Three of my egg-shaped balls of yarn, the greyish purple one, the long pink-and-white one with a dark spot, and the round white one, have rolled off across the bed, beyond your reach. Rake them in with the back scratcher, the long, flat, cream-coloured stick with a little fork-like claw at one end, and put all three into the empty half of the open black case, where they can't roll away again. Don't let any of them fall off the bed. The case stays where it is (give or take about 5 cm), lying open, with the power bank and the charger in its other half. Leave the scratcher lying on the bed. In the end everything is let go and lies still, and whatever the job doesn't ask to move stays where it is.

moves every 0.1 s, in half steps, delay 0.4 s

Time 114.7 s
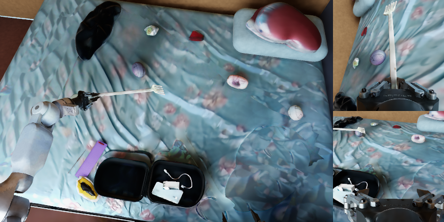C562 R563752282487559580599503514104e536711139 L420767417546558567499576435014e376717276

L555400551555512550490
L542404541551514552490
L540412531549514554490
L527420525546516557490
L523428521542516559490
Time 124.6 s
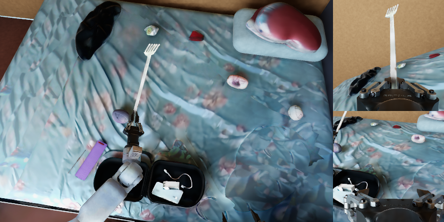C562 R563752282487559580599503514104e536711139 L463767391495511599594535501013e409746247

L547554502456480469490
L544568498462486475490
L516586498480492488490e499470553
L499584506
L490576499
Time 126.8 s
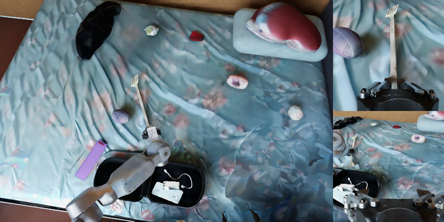C562 R563752282487559580599503514104e536711139 L476809390479570568596500529015e431735275

hold
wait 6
L500480498500500500540
L501462494500500500540
L505428491500502498540
L507406489500502498534e461494511
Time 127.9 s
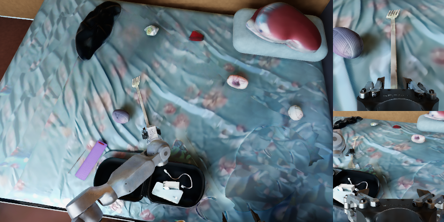C562 R563752282487559580599503514104e536711139 L476809390479570568596501529040e430735275

L493394495501518504522e430488517
L482394500498536512511
L454426506494552517500
L449450511492564519500
L431470511491568525500e343416536
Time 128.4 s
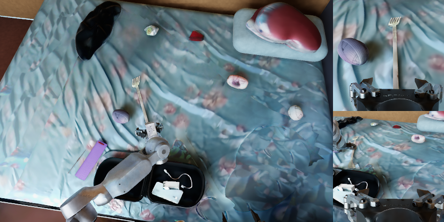C562 R563752282487559580599503514104e536711139 L475796387480572567596502526097e423735275

L435472510491568525500e341356565
L429470515493568525500
L426470518493570527500
L421474514492568529500e430332539
L418474519492566529500
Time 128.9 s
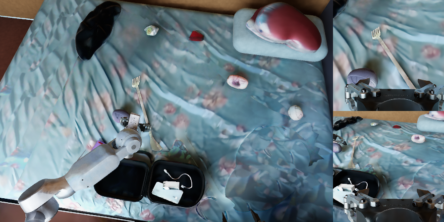C562 R563752282487559580599503514104e536711139 L463783388503576565595518474103e392722281

L418478520491564527500
L418480519491564527500
L428496521493554523500
L439510526495546521500
L468528520498528512500
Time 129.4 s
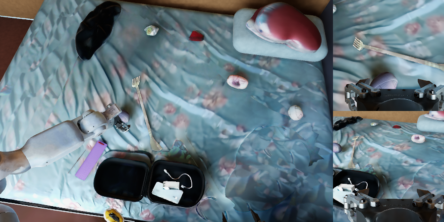C562 R563752282487559580599503514104e536711139 L447778389524584549555530422103e370684293

L486532518499510506500
L495524507
L500510500
hold
hold
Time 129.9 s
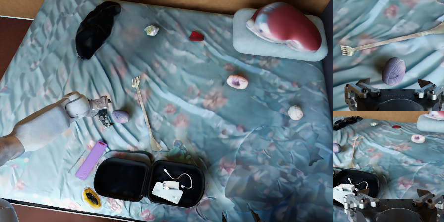C562 R563752282487559580599503514104e536711139 L435780393527590534515531406103e373672297

hold
L505518505
L507536511
L512562515
L514576518
L515578520
L513572523
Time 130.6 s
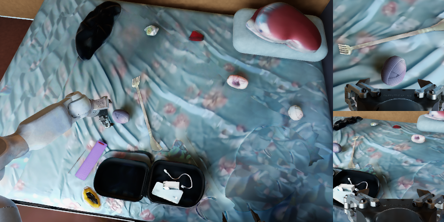C562 R563752282487559580599503514104e536711139 L435784395526590534514531406103e376675299

L507552521e543548507
L506538515e531540502
L503518510
L502506504
hold
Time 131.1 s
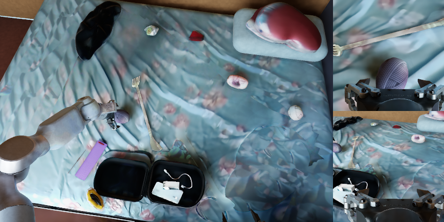C562 R563752282487559580599503514104e536711139 L440800399526591533513531406103e387684303

hold
hold
hold
hold
hold
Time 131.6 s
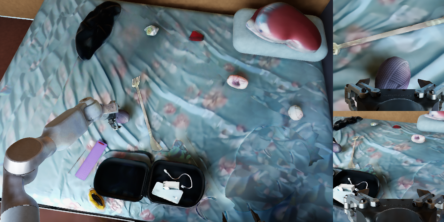C562 R563752282487559580599503514104e536711139 L440804401526591534514531406103e391689303

L500500500500500500460
L500500500500500500460
L500500500500500500460
L500502498500500500464
L500502498500500500465
L500500498500500500465
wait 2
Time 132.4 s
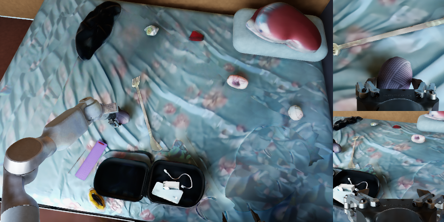C562 R563752282487559580599503514104e536711139 L440804401526590534514531406076e391689303

hold
hold
hold
L497484494
L496468486
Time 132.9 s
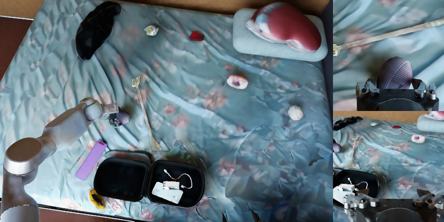C562 R563752282487559580599503514104e536711139 L441804401526590534514531406076e390688303

L498440472500498498490
L503420459
L506414433499492492490
L509416412498484488490
L506440386494478485490e400488424
L510456374492474481490
L507474364491470479490
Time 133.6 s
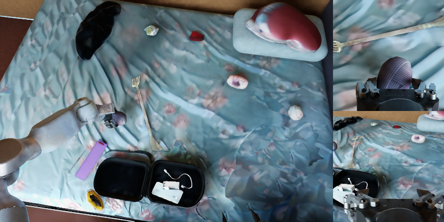C562 R563752282487559580599503514104e536711139 L437793393525591534517530406076e378682298

L505480362491468479490
L502484359489468479490
L500484361489468479490
L499490365489468479490
L499494367492468481490
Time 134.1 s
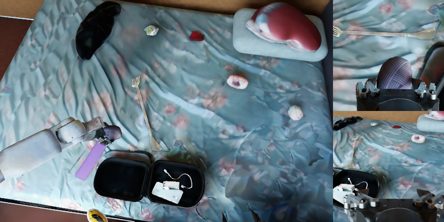C562 R563752282487559580599503514104e536711139 L435781365528589536545521413076e355678279

L499528399492476487490
L505560427495486489490
L499582464495492495490
L495588480
L498568500
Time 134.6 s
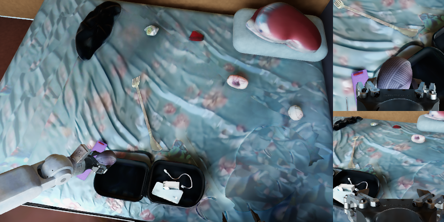C562 R563752282487559580599503514104e536711139 L433780334532587538571504430076e343676258

L498552500
L500536502
L502530500
L502516500
L502506502
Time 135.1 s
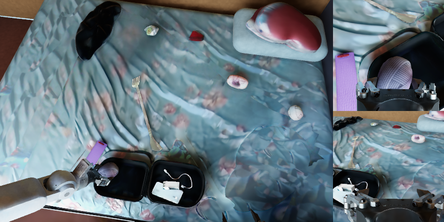C562 R563752282487559580599503514104e536711139 L433797326533587537575500434076e344681259

L502500504
L502500504
L504500501
L504500501
hold
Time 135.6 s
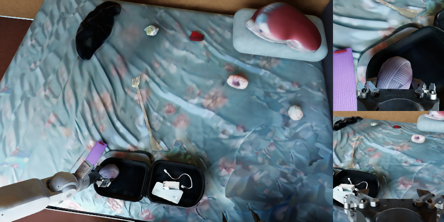C562 R563752282487559580599503514104e536711139 L433801326533587537575500434076e345683260

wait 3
L500500502500500500514
L500500502500500500513
L500500500500500500511
hold
hold
